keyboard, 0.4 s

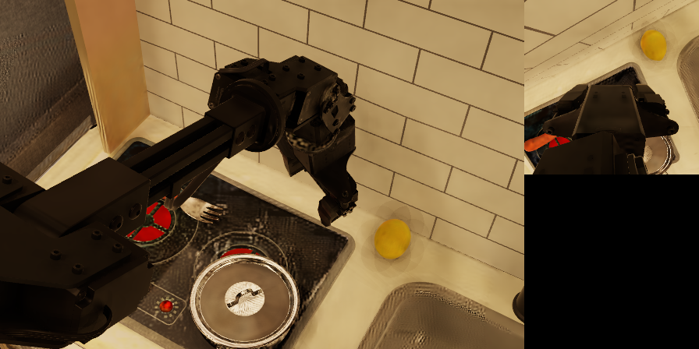R 50 510 417, 12 97 22, 54 12 -83, 52. Camera 591, 0 76 65, 100 0 0

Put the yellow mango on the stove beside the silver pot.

> d41 f5 s14 k2 q11 l2
